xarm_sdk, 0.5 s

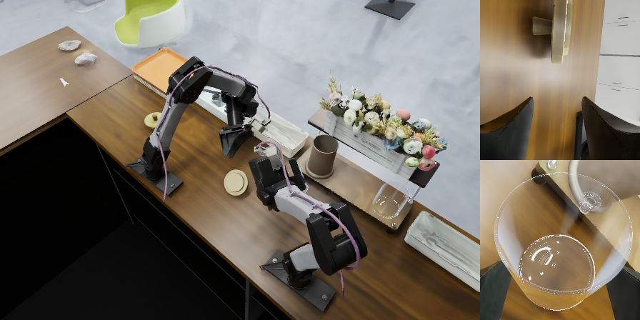R 213 -125 107, 84 16 -51, 47 -70 54, 85. L 204 127 79, -61 -63 -49, -60 -4 80, 48. Camera -430 -443 1092, 49 40 -78, 63 -78 -1
right.set_servo_cartesian([213.2, -124.9, 107.1, 133.4, -41.5, 68.8])
right.set_gripper_position(831)
left.set_servo_cartesian([204.1, 127.1, 78.6, 121.5, -21.0, -56.4])
left.set_gripper_position(465)

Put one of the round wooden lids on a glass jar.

right.set_servo_cartesian([220.8, -245.4, 104.7, 167.6, -75.5, 0.2])
right.set_gripper_position(435)
left.set_servo_cartesian([198.6, 109.6, 71.7, 118.6, -25.4, -55.6])
left.set_gripper_position(454)
